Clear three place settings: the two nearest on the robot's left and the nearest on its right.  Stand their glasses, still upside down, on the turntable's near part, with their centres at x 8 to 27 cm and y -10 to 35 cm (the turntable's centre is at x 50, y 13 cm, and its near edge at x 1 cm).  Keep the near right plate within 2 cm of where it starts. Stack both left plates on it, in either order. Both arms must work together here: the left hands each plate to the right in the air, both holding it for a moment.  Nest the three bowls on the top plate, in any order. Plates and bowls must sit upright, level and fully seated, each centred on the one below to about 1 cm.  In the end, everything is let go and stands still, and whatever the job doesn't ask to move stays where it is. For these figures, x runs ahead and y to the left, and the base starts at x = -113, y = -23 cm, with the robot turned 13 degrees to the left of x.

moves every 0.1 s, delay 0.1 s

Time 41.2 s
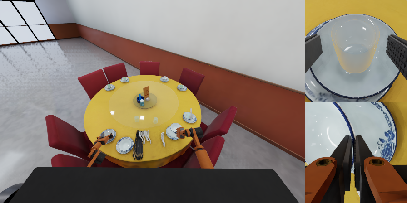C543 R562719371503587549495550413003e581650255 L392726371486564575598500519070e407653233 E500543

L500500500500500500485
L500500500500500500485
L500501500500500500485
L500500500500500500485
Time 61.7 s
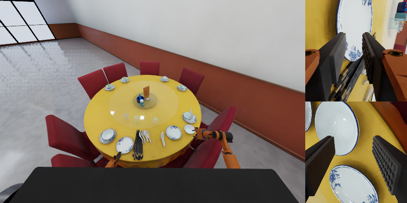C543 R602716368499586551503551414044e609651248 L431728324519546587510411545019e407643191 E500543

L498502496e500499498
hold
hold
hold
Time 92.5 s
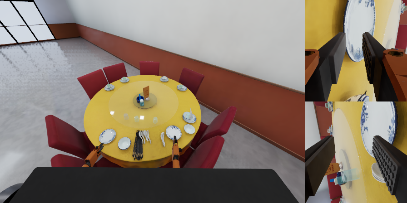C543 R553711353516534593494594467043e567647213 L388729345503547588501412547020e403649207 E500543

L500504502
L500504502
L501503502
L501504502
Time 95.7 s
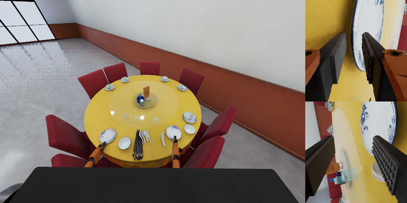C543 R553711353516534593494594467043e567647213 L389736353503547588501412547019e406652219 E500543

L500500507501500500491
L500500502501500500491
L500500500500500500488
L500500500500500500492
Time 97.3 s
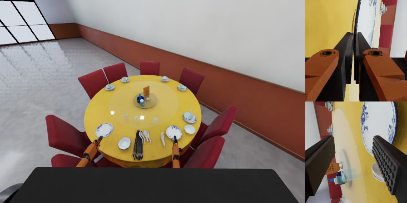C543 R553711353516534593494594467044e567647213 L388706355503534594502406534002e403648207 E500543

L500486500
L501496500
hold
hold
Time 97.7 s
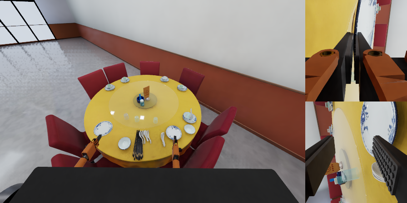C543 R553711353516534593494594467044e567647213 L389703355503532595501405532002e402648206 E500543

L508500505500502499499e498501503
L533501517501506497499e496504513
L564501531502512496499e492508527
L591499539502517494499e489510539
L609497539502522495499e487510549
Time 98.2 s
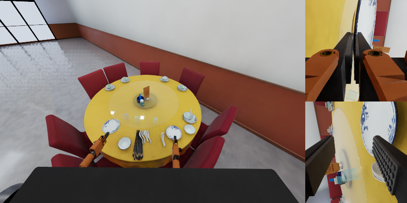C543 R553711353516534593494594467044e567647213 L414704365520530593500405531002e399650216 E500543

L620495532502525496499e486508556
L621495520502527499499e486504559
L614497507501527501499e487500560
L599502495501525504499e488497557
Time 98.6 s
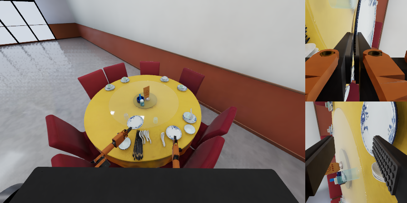C543 R553711353516534593494594467044e567647213 L465703374555528579509404528002e394652238 E500543

L579506488502522505499e490494551
L558510486501519505499e492493543
L538510487500514505499e494493533
L520506492501508505499e496495519
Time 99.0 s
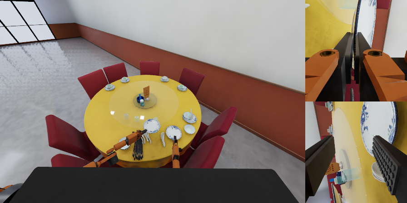C543 R553711353516534593494594467044e567647213 L492706368573531561523405522002e391650255 E500543

L507502498500503502499e499498507
hold
hold
hold
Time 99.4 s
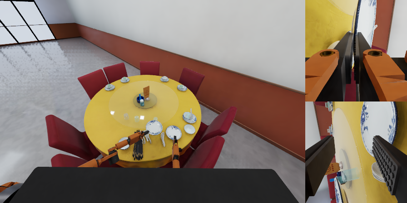C543 R553711353516534593494594467044e568647213 L493707367574533559526406521002e390649259 E500543

hold
R494493504501497500500e502500499
R477474513505489502500e509502497
R460456518507481504500e518504495
R455453512506478502500e522505494
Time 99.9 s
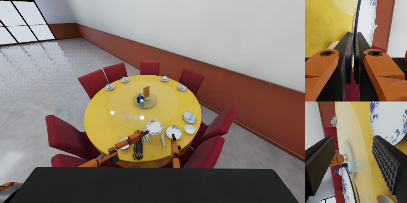C543 R543701358501528596495596472044e571648212 L493707367574533559526406521002e390649259 E500543

R460462502503480500500e521504494
R475478497501487499500e514503496
R491492498500495500500e506501498
hold
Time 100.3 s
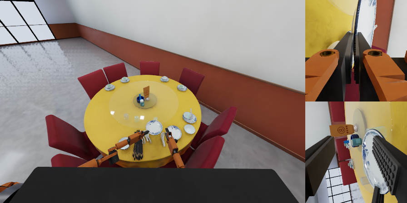C543 R532689359482525595500597474044e577649210 L493707367574533559526406521002e390649259 E500543

hold
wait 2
R495502499500498499500e504502501
R482505494500492499500e518505506
R473512488498485498500e533508510
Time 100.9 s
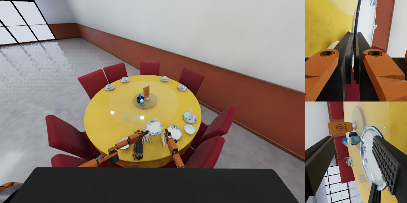C543 R528691357477526594502597474044e581650211 L494707367574533559525406521002e390649259 E500543

R476522482496483495500e540508513
R486527481495486494500e536506512
R494520487496492496500e525503508
R500509495499497497500e512501504
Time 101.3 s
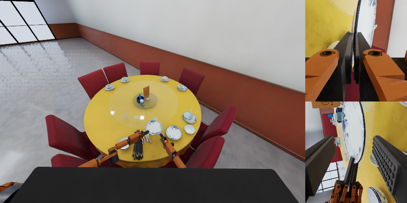C543 R521701350461534586513594468044e593652215 L493707367574533559525406521002e390649259 E500543

hold
hold
hold
hold
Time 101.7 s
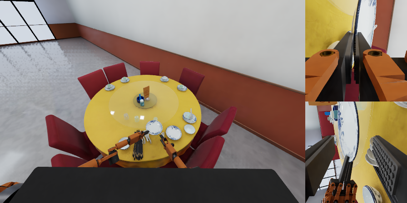C543 R521701350461534586515594469044e595652216 L493707367574533559525406521002e390649259 E500543

R497503504500500501491
R495505508500500502491
R494506510501500502484
R496503507501500501491
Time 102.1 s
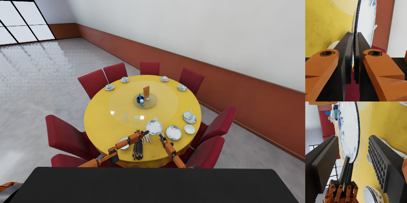C543 R520702352460533586513594470031e595653219 L493707367574533559525406521002e390649259 E500543

R497503506500500500494
R496504506
R496504507
R496503507500500501500
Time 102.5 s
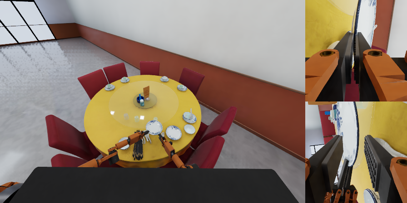C543 R518704355460533586513594470025e594653222 L493707367574533559525406521002e390649259 E500543

R497503506
R497503505
R497503504500500501500
R498502504
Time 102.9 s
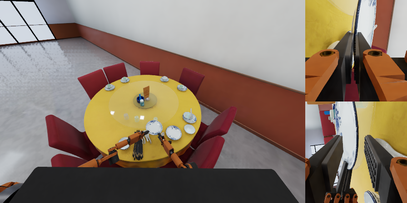C543 R517705357460532586512595470025e593654225 L493707367574533559525406521002e390649259 E500543

R498502504
R498502504
R498502504
R498501504
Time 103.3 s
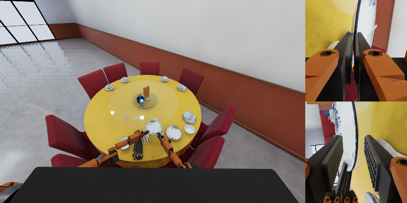C543 R516706359460532586512595470025e593654227 L493707367574533559525406521002e390649259 E500543

R498501504
R498502504
R498502504
R498501504
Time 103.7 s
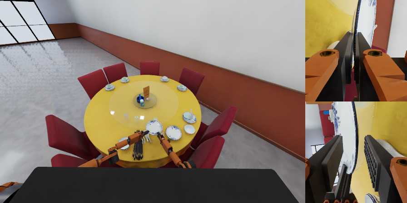C543 R515706361460532586512595470025e592654230 L493707367574533559525406521002e390649259 E500543

R498501504
R499501503501500501500
R500501502501500501491
R500500501500500500491
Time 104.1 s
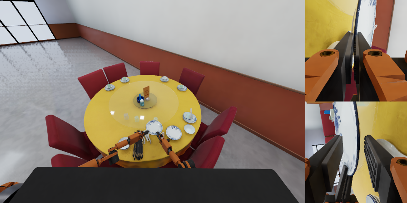C543 R514707362460531586511595471023e592654231 L493707367574533559525406521002e390649259 E500543

R500500500500500500485
R500501500500500500488
R500501500500500500490
hold
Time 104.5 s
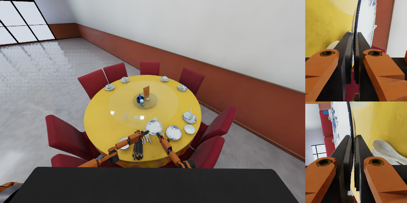C543 R515708361460532586512595470003e592654231 L494707367574533559525406522002e390649259 E500543

hold
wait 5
L500500500501500500535
L500500500500500500535
L500500500499499499528
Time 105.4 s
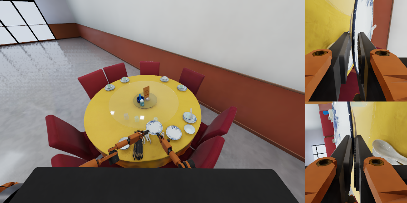C543 R515708361460532586511595470003e592654231 L494706367574532559525405520031e390650259 E500543

L500500500500500499509
L500501500
hold
hold
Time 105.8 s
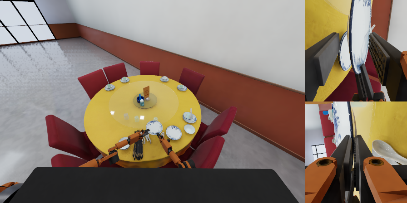C543 R515708361460532586511595470003e592654231 L494706367574532559525405519035e390650259 E500543

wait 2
L496498496
L492496493
L493498495
L487491489
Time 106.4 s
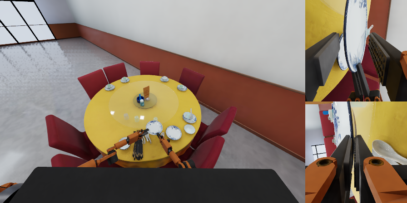C543 R515708361460532586511595470003e592654231 L491705366574531559525405519035e386649257 E500543

L480480484
L484483488
L492487493
L497493497
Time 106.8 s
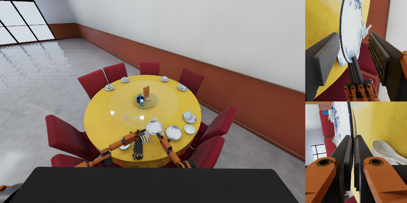C543 R515708361460532586511595470003e592654231 L486697362574531559524405519035e379647254 E500543

hold
hold
hold
R507498506501504501498e492500497
R526496519503513503498e478498494
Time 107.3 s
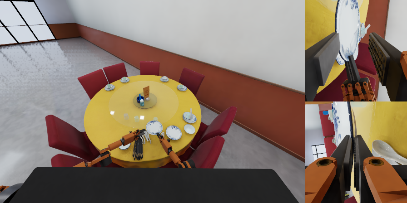C543 R516707362461531587510595470003e589654231 L486696361574531559524405519035e377647254 E500543

R551500526504523503498e463495492
R573514518501531502498e454492489
R581531497496534499498e453489489
R571539478493531498498e460489491
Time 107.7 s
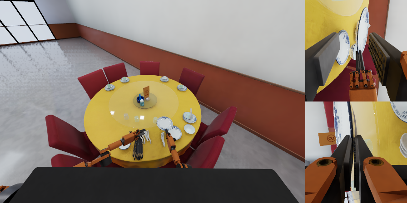C543 R545711370500528596499596472003e575651228 L486696361574531559524405519035e377647254 E500543

R544531476493520499498e474492494
R516514488497507499498e490497497
R503502498
hold
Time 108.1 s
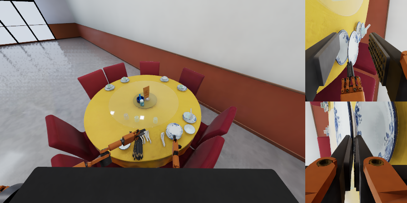C543 R556720362516534592495594466003e567649225 L486696361574531559524405519035e377647254 E500543

hold
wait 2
L499500502500499500500e502501498
L496500507500496501500e505503495
L491499513500492503500e510506489
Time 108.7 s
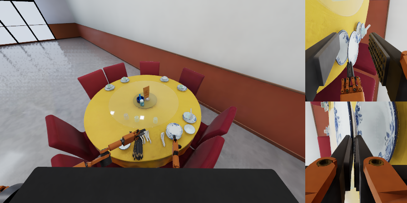C543 R555720362516534592495594466003e567649225 L485697363572532561525405520035e379648252 E500543

L484499516499488504500e515508484
L477501517498486505500e519509479
L470505514495484506500e524510475
L463510508492483506500e527509472
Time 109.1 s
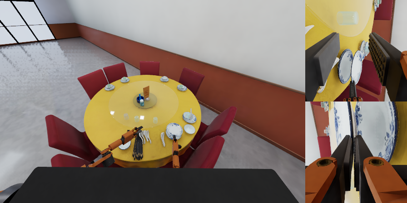C543 R555720362516534592495594466003e567649225 L475697370556539573528408528035e387651244 E500543

L456516499490483507500e529508470
L452521489487484507500e531506468
L452525477485485508500e532504468
L454528466483487507500e532502468
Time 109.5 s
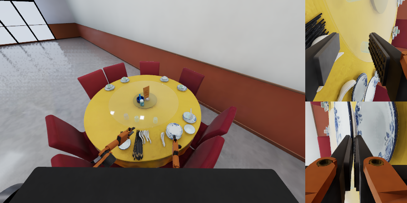C543 R555720362516534592495594466003e567649225 L455705366532558575529419551035e399653231 E500543

L457528456482489506500e532499468
L463527450482491504500e530498470
L469524447482493503500e527496474
L476520449484495501500e524496478
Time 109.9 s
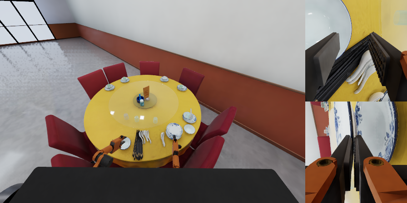C543 R555720362516534592495594466003e567649225 L437717346517578560527438573035e411653220 E500543

L483515455487497501500e520495481
L489510465490498500500e515496486
L494506479494499500500e508498492
L498502492e503499497
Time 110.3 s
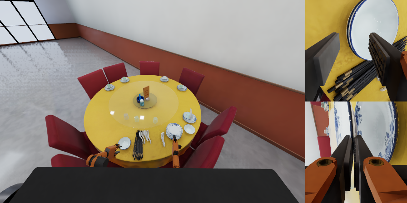C543 R555720362516534592495594466003e567649225 L432721331515586548525449583035e417651214 E500543

hold
hold
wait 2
R499506499 L501506502500500500493
R499511499 L501512504500500500493
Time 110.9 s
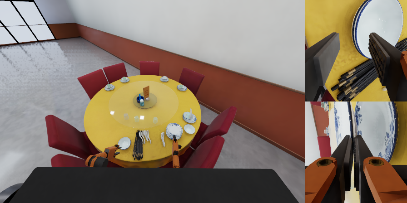C543 R555721362517534592495594466003e567649226 L432722331515587548525450583034e417651213 E500543

R500511500 L501513505501500500494e486502504
R500510500 L501512506e483503505
R500509500 L501512506
R500509500 L502512507
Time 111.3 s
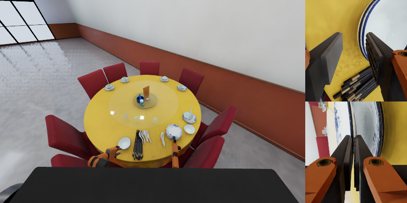C543 R555726362517535592495594466003e568650229 L433728332515586548525450583028e413652215 E500543

R500508500 L502511506
R500507500 L502510506e490502509
R500507501 L502512507e489502510
R500506501 L500510506
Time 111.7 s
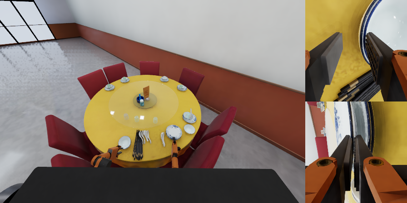C543 R555730361517535592495594466003e569650232 L433733335514586548525450583028e412652218 E500543

R500501501500500500514 L500504503500500500491
R500497500500500500511 L500501500500500500491
R500498499500500500509 L500501500500500500484
L501501500500500500487e495501502
